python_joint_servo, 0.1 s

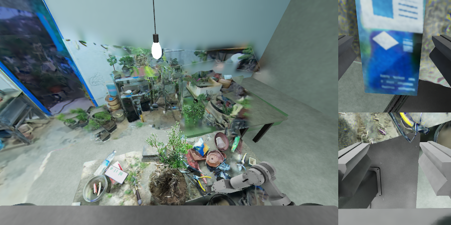R joints 83 -89 -91 -114 19 95 23, 291 -261 173, 8 21 -97, 0 -98 -21, 49. L joints 125 93 -64 -93 21 55 -79, 157 455 26, 12 7 -99, 50 -86 0, 72. Torso joints 57. Base. Camera 105 0 994, 73 0 -68, 0 -100 0
right.servo_j([1.444, -1.557, -1.585, -1.983, 0.329, 1.650, 0.409])
right.gripper.move(0.049)
left.servo_j([2.175, 1.624, -1.120, -1.621, 0.367, 0.964, -1.376])
left.gripper.move(0.072)
torso.move(0.057)
base.move(0.000, 0.000, 0.000)

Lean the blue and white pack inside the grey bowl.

right.gripper.move(0.051)
left.servo_j([2.170, 1.624, -1.122, -1.612, 0.365, 0.962, -1.377])
left.gripper.move(0.074)
